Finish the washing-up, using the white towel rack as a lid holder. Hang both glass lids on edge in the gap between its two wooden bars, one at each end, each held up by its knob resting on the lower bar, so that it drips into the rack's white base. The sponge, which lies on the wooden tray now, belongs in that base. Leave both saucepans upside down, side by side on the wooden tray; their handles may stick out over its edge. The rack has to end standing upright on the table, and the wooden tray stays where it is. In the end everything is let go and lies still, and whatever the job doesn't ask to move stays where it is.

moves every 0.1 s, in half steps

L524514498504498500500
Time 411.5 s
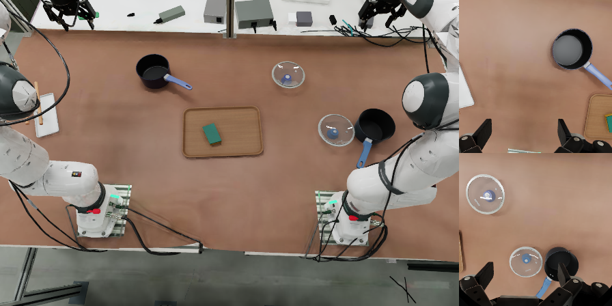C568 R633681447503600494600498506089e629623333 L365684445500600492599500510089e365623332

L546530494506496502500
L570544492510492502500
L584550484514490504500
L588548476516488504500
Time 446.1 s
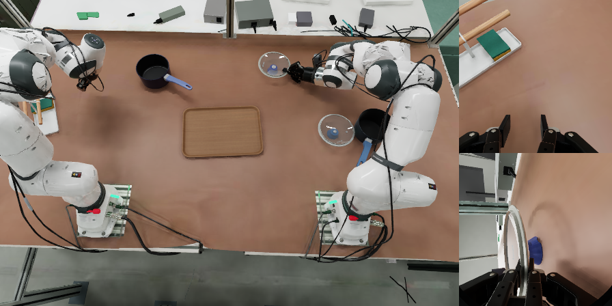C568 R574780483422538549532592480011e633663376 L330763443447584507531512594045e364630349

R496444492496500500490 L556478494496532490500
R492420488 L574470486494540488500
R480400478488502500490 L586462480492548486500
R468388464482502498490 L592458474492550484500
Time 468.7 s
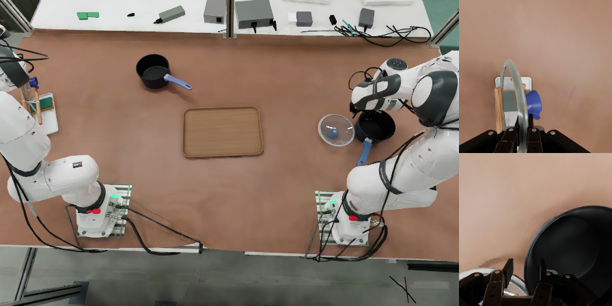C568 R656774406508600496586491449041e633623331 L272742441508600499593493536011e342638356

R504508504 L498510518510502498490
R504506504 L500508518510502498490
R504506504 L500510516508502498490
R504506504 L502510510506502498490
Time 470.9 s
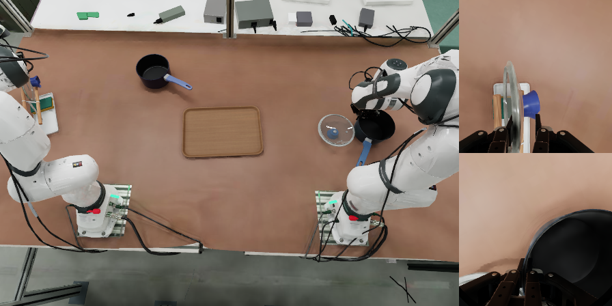C568 R657775407508600496585491449007e634623333 L271742444508600504593491535030e341638356

R496498498500500500493 L502506496
R496498498500500500493 L502506496
R496498498500500500493 L502504498
R496498498
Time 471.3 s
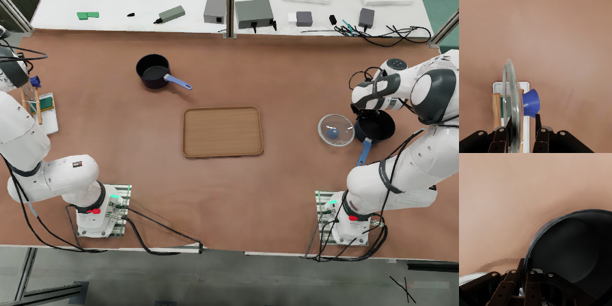C568 R657775407508600496585491449007e634623333 L272743443509600503593491535030e341638356

R496498498
R498498498
R498498498
R496482498 L484502496500500500535
R498464498 L468504488500500500535
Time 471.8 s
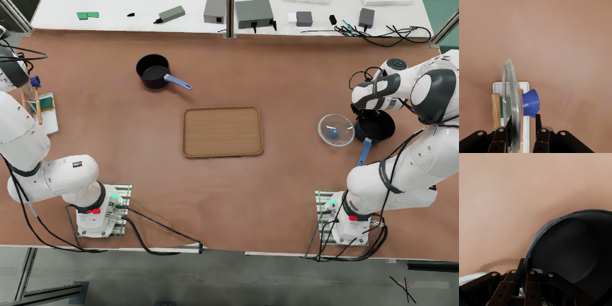C568 R657775407508600496585491449007e634623332 L272743443509600503593491535038e341638356

R496440498 L452506482500500500534
R496418498 L438508478500498500520
R494402502500500502493 L432514480500498500507
R490392506502502504493 L432518484
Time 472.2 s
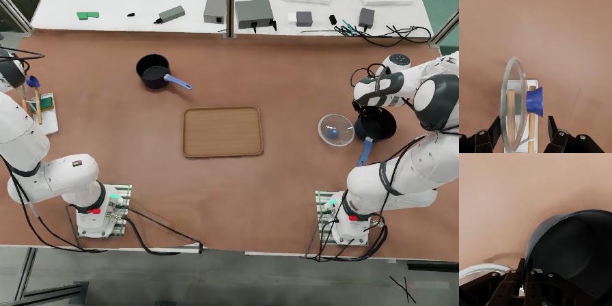C568 R656768406508600494585490448007e633621327 L265743439508600504593491535065e339638355

R480386510502504508493 L436514488
R470384516502504510493 L438508492
R454382520502506516493 L450472490
R442382526502508520493 L462438484
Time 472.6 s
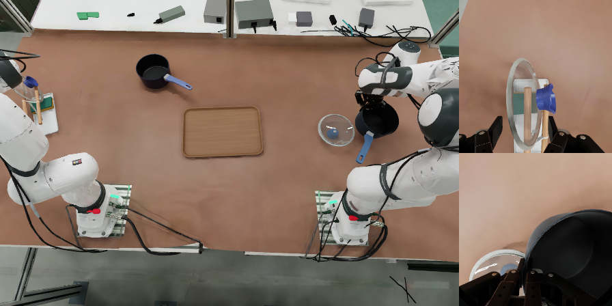C568 R651754408502600494583495444007e631619317 L259742436508600504593491536065e337638354

R434384530502510522493 L492406482498498498505
R432384532500510524493 L518382478496496498505
R440398530500508522493 L546390484496492498500
R446410528500508520493 L566408488494488500500
